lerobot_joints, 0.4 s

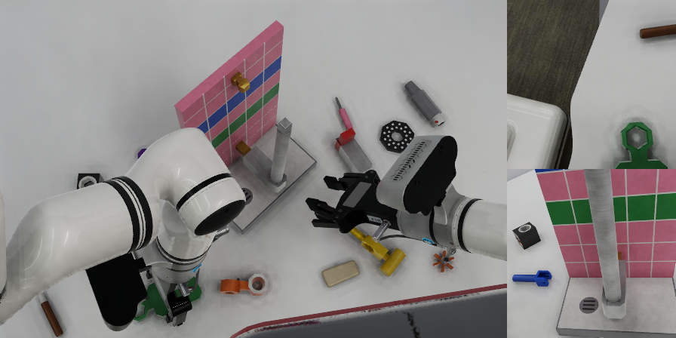R joints 18 92 -153 -77 1 3 50, 338 -81 65, 48 57 -67, 68 -72 -13, 35. L joints -65 -115 157 53 -64 -72 188, 249 152 21, -8 24 -97, 95 30 -1, 58. Camera 100 55 831, 35 -6 -93, -16 -99 0
{"right_j1.pos": 18.3, "right_j2.pos": 92.3, "right_j3.pos": -152.7, "right_j4.pos": -76.9, "right_j5.pos": 1.4, "right_j6.pos": 3.0, "right_j7.pos": 50.1, "right_grip.pos": 56, "left_j1.pos": -64.9, "left_j2.pos": -114.8, "left_j3.pos": 157.0, "left_j4.pos": 52.6, "left_j5.pos": -63.7, "left_j6.pos": -72.2, "left_j7.pos": 187.6, "left_grip.pos": 93}

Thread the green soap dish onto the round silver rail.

{"right_j1.pos": 18.3, "right_j2.pos": 92.3, "right_j3.pos": -152.7, "right_j4.pos": -76.9, "right_j5.pos": 1.4, "right_j6.pos": 3.0, "right_j7.pos": 50.1, "right_grip.pos": 57, "left_j1.pos": -64.5, "left_j2.pos": -115.3, "left_j3.pos": 157.2, "left_j4.pos": 51.6, "left_j5.pos": -63.6, "left_j6.pos": -71.5, "left_j7.pos": 188.1, "left_grip.pos": 94}
